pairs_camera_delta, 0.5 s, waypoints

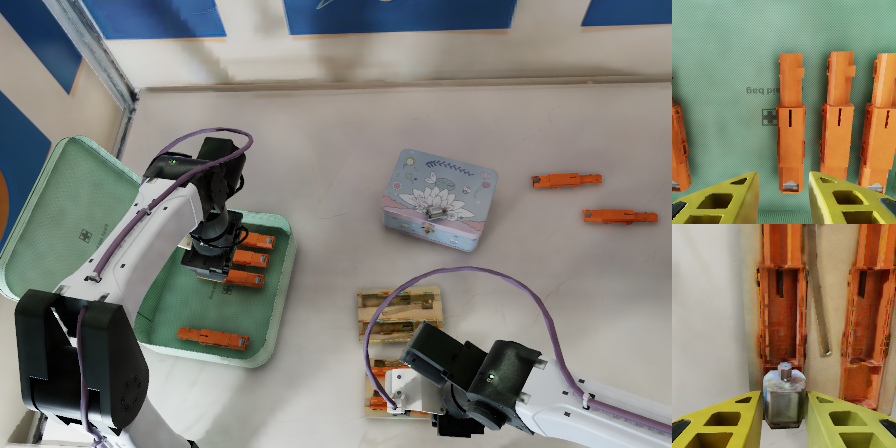R 158 263 766, -9 42 90, 5 -90 43, 19. L -189 61 848, -9 45 89, 19 -87 46, 24. Camera 856, -10 -45 -89

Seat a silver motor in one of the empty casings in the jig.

R: position x=+3 y=+3 z=+6 rotation rx=+0.2 ry=+0.1 rz=-0.1 grip=-6 | L: position x=+0 y=+0 z=-1 rotation rx=+0.8 ry=+0.1 rz=+0.1 grip=-1
